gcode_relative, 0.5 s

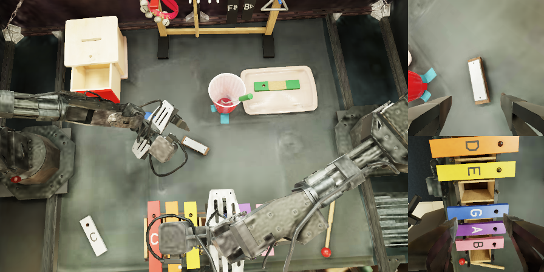R -217 -9 225, 0 18 -98, 100 0 0, 59. L 25 67 74, -8 -59 -80, -68 63 -38, 59. Camera -201 6 854, 28 0 -96, -6 -100 -1

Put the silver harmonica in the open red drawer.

T1 G91 G1 X0.0 Y0.0 Z0.0 A0.0 B0.0 C0.0 S60.0
T2 G91 G1 X6.1 Y0.4 Z-11.5 A4.8 B12.1 C6.1 S60.0
